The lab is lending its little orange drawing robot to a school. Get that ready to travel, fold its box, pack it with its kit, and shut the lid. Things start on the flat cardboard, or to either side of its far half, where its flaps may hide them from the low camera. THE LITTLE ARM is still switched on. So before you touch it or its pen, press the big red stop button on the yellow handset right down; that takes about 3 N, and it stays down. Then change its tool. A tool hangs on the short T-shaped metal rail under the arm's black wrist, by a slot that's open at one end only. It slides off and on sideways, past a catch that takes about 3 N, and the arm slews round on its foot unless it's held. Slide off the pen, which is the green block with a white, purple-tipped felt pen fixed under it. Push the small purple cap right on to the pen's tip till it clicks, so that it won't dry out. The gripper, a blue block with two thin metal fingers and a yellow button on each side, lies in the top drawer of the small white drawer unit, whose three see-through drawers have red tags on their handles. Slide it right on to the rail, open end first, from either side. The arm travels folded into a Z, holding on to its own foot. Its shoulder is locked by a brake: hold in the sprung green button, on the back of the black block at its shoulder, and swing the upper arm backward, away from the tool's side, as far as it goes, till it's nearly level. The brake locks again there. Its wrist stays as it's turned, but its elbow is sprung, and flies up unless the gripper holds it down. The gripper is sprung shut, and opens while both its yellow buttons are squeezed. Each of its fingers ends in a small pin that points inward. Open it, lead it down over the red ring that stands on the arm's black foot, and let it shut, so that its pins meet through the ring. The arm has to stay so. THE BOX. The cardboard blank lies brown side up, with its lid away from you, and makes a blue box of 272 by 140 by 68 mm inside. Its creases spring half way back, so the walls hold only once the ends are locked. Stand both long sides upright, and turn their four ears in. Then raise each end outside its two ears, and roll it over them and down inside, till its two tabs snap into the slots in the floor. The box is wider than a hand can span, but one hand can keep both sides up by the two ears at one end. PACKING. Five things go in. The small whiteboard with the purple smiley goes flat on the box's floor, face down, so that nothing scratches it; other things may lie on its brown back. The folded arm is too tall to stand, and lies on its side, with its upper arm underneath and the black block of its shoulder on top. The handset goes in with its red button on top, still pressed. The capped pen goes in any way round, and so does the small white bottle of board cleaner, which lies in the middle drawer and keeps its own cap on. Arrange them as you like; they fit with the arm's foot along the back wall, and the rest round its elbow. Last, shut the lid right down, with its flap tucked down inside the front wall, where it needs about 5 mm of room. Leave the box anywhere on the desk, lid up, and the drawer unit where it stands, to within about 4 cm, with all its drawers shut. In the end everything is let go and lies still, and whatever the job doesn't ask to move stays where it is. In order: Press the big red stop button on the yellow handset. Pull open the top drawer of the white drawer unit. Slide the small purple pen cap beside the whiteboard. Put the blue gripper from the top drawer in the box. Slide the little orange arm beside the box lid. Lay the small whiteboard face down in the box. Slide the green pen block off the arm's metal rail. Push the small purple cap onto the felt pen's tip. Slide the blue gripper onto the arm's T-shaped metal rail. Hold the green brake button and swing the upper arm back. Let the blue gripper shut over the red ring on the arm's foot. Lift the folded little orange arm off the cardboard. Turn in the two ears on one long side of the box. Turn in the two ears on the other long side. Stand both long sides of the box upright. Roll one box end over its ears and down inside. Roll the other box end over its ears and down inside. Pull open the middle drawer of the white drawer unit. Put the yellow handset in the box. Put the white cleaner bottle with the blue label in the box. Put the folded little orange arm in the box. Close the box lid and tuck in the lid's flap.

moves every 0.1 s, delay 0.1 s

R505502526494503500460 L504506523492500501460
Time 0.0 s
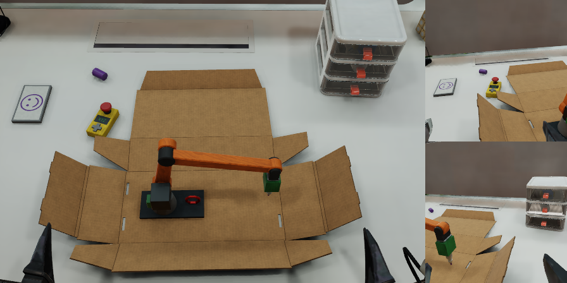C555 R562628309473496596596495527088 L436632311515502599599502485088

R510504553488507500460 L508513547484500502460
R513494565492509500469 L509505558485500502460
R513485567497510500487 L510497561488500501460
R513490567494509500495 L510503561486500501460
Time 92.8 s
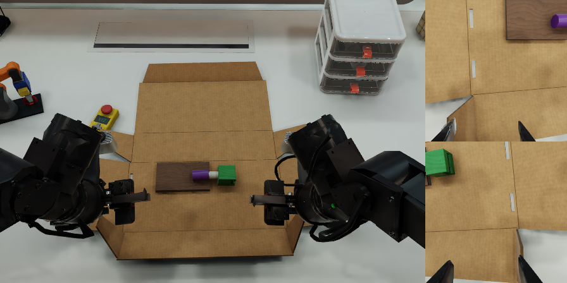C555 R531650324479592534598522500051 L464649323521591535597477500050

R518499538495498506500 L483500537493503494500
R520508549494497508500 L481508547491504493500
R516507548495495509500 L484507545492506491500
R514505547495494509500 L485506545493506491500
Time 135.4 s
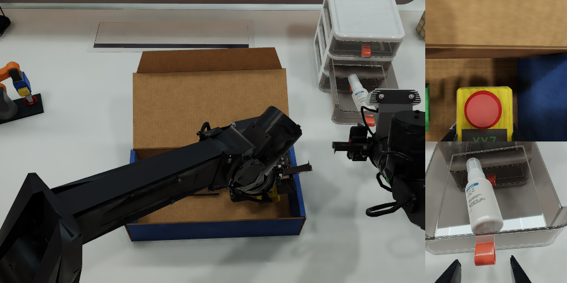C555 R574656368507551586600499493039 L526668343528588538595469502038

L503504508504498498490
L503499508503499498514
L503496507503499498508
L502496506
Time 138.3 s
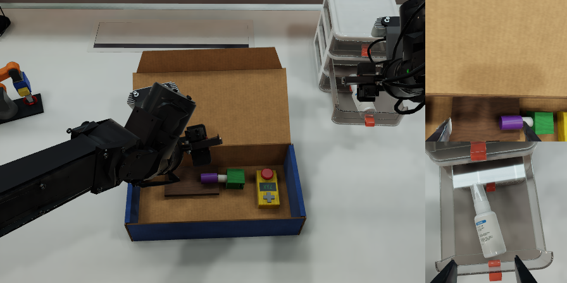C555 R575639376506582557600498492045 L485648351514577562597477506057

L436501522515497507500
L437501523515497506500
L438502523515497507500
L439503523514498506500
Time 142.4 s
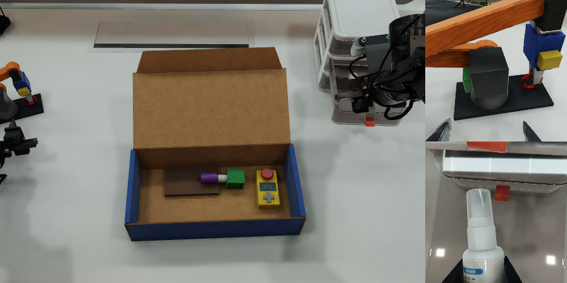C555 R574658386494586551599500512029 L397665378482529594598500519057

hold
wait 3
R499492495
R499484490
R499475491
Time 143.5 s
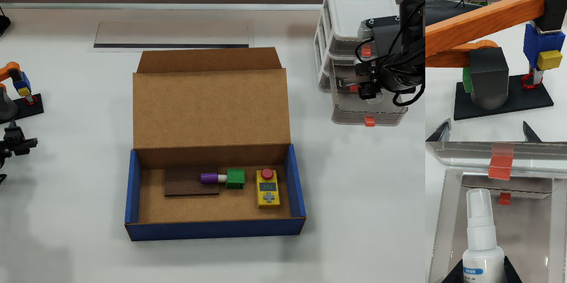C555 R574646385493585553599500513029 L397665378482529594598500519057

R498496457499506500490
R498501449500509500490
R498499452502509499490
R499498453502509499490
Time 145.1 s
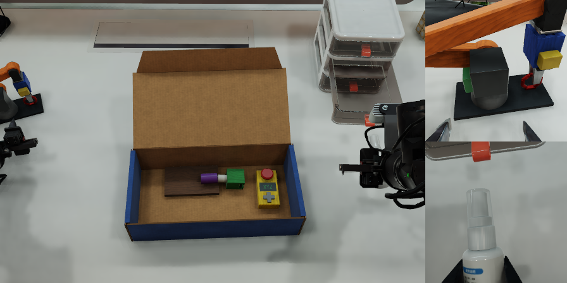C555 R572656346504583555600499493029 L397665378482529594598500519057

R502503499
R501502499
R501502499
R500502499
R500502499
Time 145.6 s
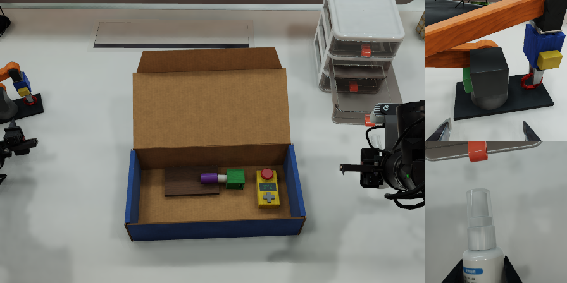C555 R573656346505583555600499492029 L397665378482529594598500519057

hold
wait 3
R501503509
R501505519
R502501529
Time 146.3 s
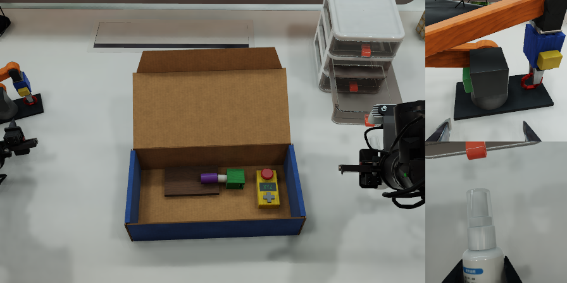C555 R573658347505584554600499492029 L397665378482529594598500519057

R503496534
R504495541
R504496547
R504496550
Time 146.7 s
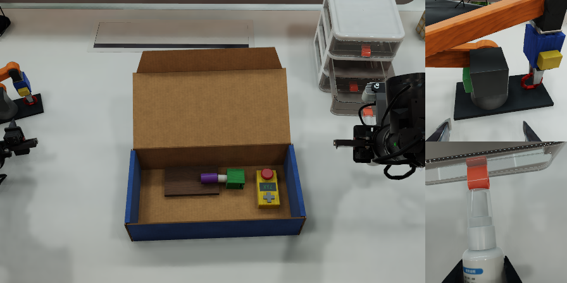C555 R573658361506584554600499491029 L397665378482529594598500519057

R504496549
R504496544
R503496540
R502497530
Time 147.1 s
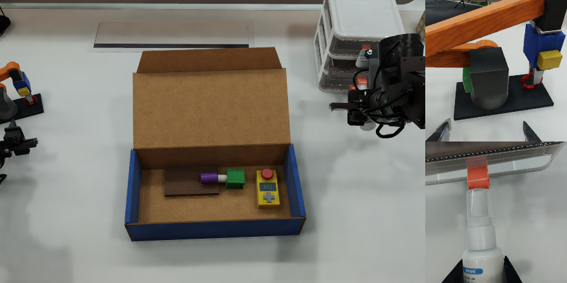C555 R575658380506584554600499491029 L397665378482529594598500519057

R502497523
R501497512
R501497504
R500496501
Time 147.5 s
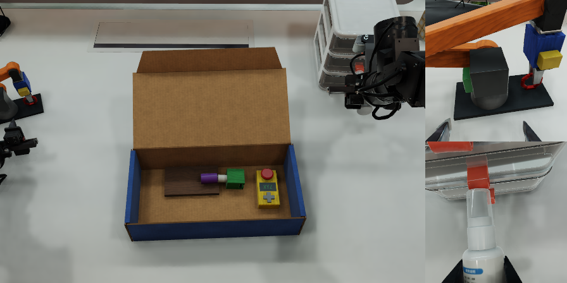C555 R575659387506584554600499492029 L397665378482529594598500519057

R500496501
R500496501
R500496501
R501497501
R500498501
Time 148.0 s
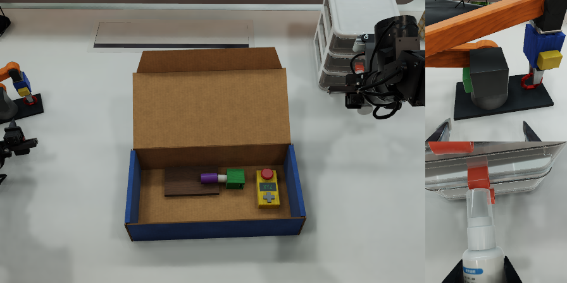C555 R575658387506584554600499492029 L397665378482529594598500519057

R500498501
R500498501
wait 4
R499496489 L497505516500501500500
R498493477 L493509532500502500500
R498490470 L493512535
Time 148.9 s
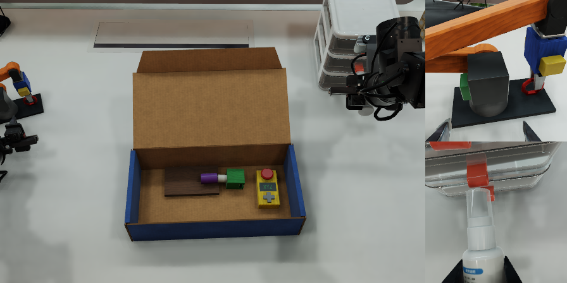C555 R575657385505584554600499492029 L396666382482528594598500518057

R498490471 L493512530498502500500
R484486471495489499490 L495510522
R470480471489477497490 L496507516
R460482468485469497490 L497504508
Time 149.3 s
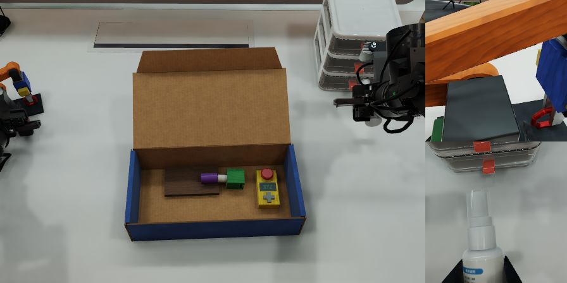C555 R573651375502585553600497500029 L394669393484529594599500516057

R459486465484468497490 L499502503
R461493463484468497490 L499501501499500500469
R461496463484467498490 L499501500499500500469
R461501462484467499490 L500501500500500500481
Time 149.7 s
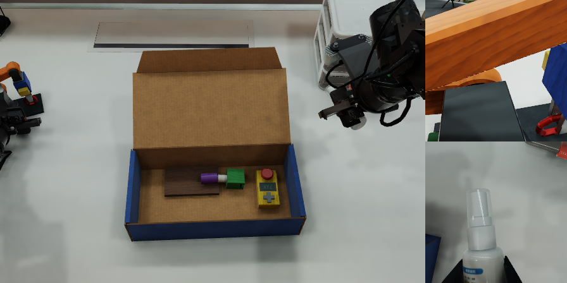C555 R557643365487592537592497539029 L394670394484530594599500517044

R461504461484467500490 L500501500500500500483
R460505461485467502490 L500501500500500500483
R460506461485467503490 L500501500500500500483
R459508460485467504490
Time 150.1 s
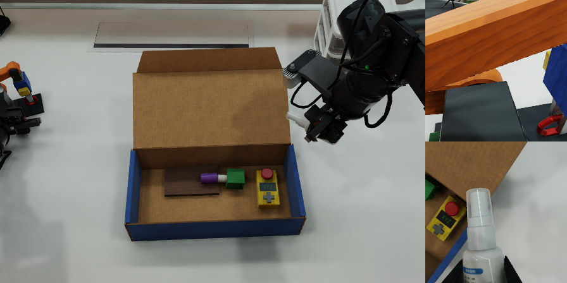C555 R542642354476596516568505573029 L394670394484530594599500517043

R459509459485467505490
R458512459486467507490
R458514458486467508490
R458520458486468509490
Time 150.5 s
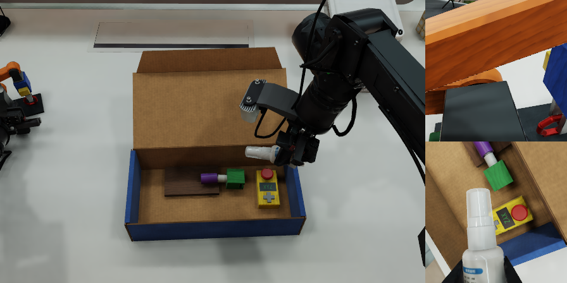C555 R527645341469595491532520593029 L394670394484529594599500517043

R458525458485468510490
R474530471489480507490
R491533483493492503490
R500534493496499501490
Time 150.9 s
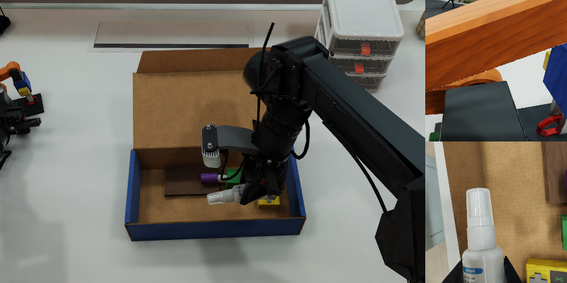C555 R513655330467589469498532595029 L394670394484529594599500517043

R501533496
R500528495
R500524493497500500490
R500518493497500500490
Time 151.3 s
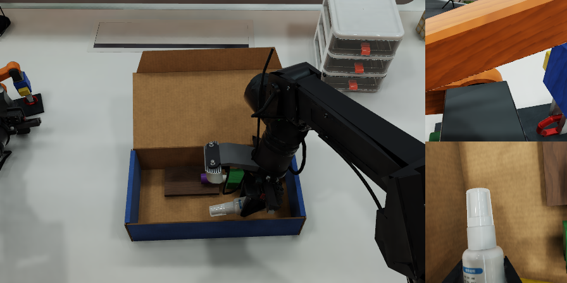C555 R514666331466589470498532595029 L394670394484529594599500517043

R500513493496500500490
R500508493496500500514
R501506492495500500510
R501503491495500500506
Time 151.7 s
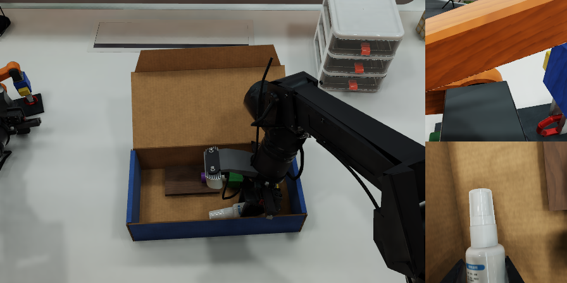C555 R514670331466589470498531595035 L394670394484529594599500517043

R501503491495500500500
R501503491496500500500
R501503491496500500500
R500501494497500500500
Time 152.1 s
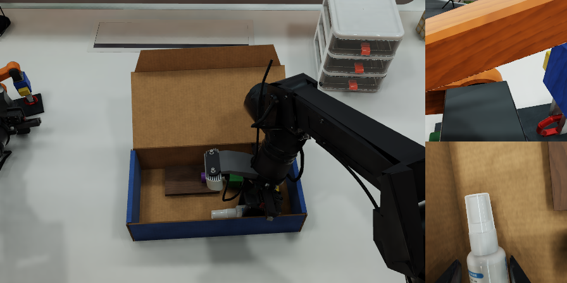C555 R514671330466589469498532595038 L394670394484529594599500517043

R500500496
R500500496
R500500497
hold
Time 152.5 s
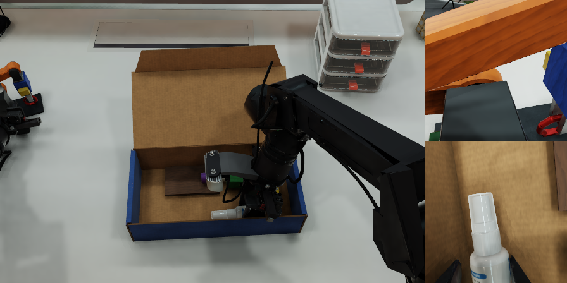C555 R514670329466588468498534594038 L394670394484529594599500517043

hold
hold
hold
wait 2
R504492504 L500489500
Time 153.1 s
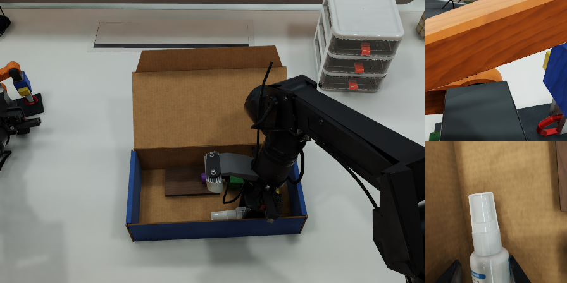C555 R514670329466588467498534594038 L394670394484529594599500517043

R507483507 L500477500
R509474509 L500468500
R510471510 L500459502503500501490
R510466508502501500500 L517445497499508513490
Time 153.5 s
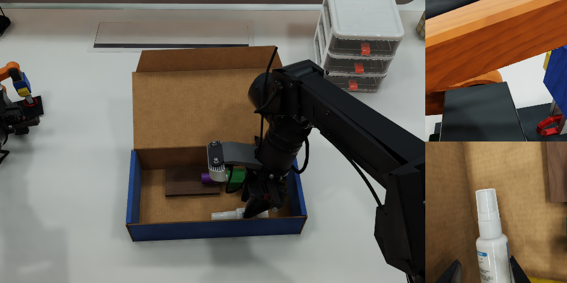C555 R515663331466588467498534594038 L394669392485537591599500517043

R510462508 L534431491494516525490
R512461515505516505500 L546427489492523533490
R515464523506530510500 L551435487491527534490
R516469534506539515500 L548449484489528535490
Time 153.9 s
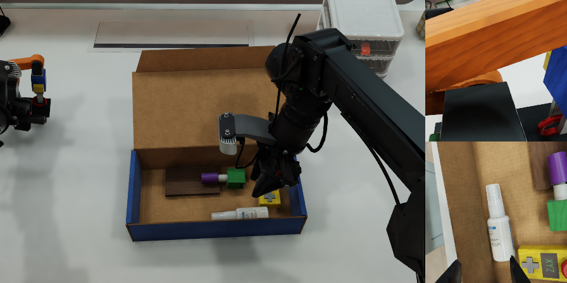C555 R519650334459587473508532594038 L407655386492551586596528492043

R514471540506540518500 L545455482489528535490
R514476540503539522500 L543457484491530535490
R513477541503537525500 L544458485492532533490
R515479543502534528500 L544462485493533532490
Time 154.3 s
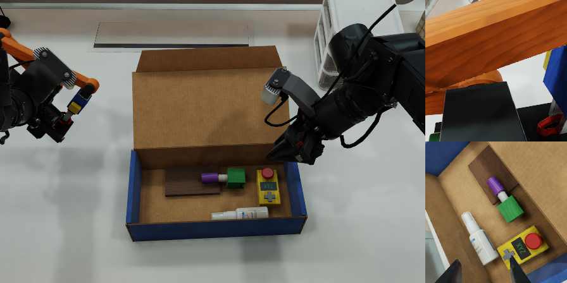C555 R526642346435576503546536581038 L426646377500569572565555447043

R517480545502532530500 L543466484493534531490
R519484548500528533500 L543470484494535530490
R520486550500525536500 L542473485494536528490
R523497552499518537500 L541479485494536528490
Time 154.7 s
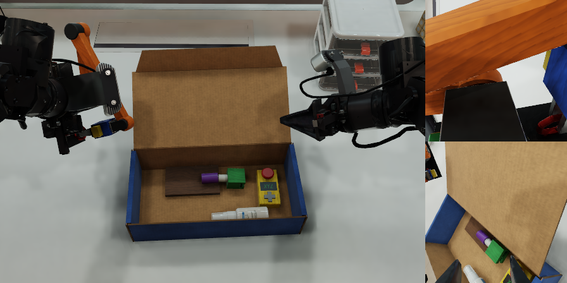C555 R533639361418548531557559557038 L443640368502581558510558419043

R525509554498513537500 L540482484493537527490
R516504534500507524500 L540485484493537527490
R507491514503503510500 L540487484494538526490
R500482504506500502500 L538491484493538525490
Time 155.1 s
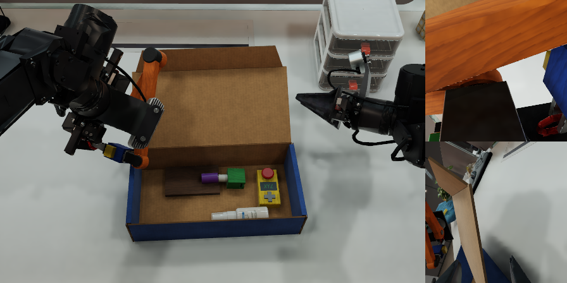C555 R541646376412520543539582543038 L459638361498590544452538421043

R500488503505500500500 L538493483493539524490
R501489504505501500500 L537497483493540523490
R501489504505501500500 L536501483492540524490
R501491503504501500500 L536507483492540523490
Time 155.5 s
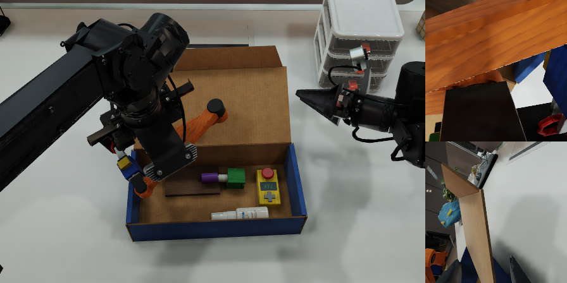C555 R540644376411517543537581545038 L476640353492594533411508455043

R501495502 L535512482491540523490
R501498502 L518504490496525515490
L502494499501510507490
L492486505504501502490
